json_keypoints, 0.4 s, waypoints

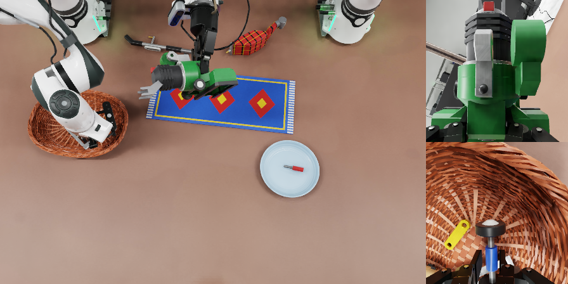R 462 -415 36, -15 -17 -97, 92 33 -20, 25. L 400 -23 336, 98 -4 -18, -18 -39 -90, 41. Camera 844 27 1039, -33 -2 -94, -2 100 -2
{"right": {"points": [479.9, -394.4, 152.8, 441.3, -422.8, 40.5, 482.9, -407.8, 31.5]}, "left": {"points": [282.6, -17.8, 358.3, 394.9, -34.5, 309.0, 406.0, -10.6, 363.5]}}

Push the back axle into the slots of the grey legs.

{"right": {"points": [481.6, -393.9, 152.0, 442.8, -422.2, 39.7, 484.5, -407.3, 30.7]}, "left": {"points": [282.5, -17.7, 358.1, 398.5, -26.6, 326.7, 402.3, -18.4, 345.5]}}
